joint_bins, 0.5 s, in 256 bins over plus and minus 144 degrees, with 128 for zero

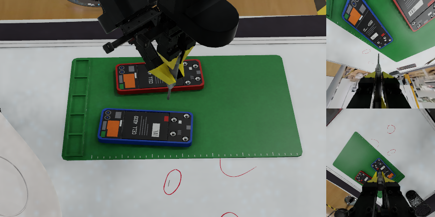R joints -137 52 0 111 -63 46 -82, 702 -3 194, 11 9 -99, -67 74 -1, 14. L joints 136 37 16 92 0 22 -131, 711 5 155, -55 -50 -67, 67 -74 0, 14. Camera -4 29 846, 68 -1 -73, -2 -100 0

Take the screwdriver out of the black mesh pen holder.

128 128 128 128 128 128 128 0 128 128 128 128 128 128 128 85
